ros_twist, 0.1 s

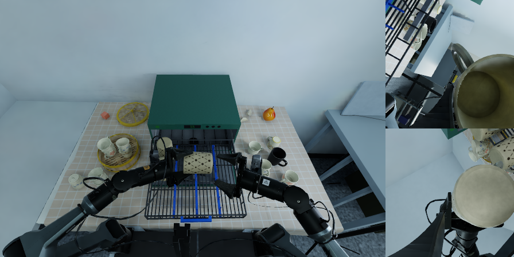R 160 -82 354, 44 86 -25, -49 0 -87, 100. L 192 24 342, 43 -87 -24, 48 -1 88, 76. Camera -97 12 897, 62 0 -78, 2 -100 2

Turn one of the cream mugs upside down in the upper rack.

right_twist: {linear: {x: -0.002, y: 0.005, z: -0.005}, angular: {x: 0.00, y: 0.00, z: 0.00}}
right_gripper: {position: 0.100}
left_twist: {linear: {x: 0.000, y: 0.000, z: 0.000}, angular: {x: 0.00, y: 0.00, z: 0.00}}
left_gripper: {position: 0.066}
